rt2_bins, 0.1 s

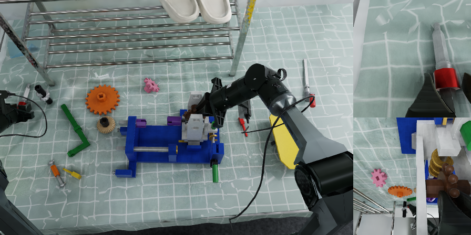R 362 -81 146, 4 60 -80, -100 7 0, 12. L 473 502 18, 72 -5 -69, -7 -100 0, 42. Camera -8 -1 899, 43 -1 -90, -5 -100 -1

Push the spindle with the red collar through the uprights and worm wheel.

0 128 128 128 128 128 128 255 128 127 128 128 128 128 255
